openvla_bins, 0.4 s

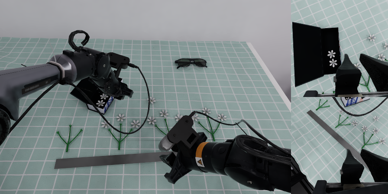R 64 150 474, -48 20 85, 66 -55 50, 35. L -97 -12 608, 13 31 94, 91 34 -24, 35. Camera 542, 4 -63 -78

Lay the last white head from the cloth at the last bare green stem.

176 150 106 131 127 130 91 195 131 152 123 144 150 91
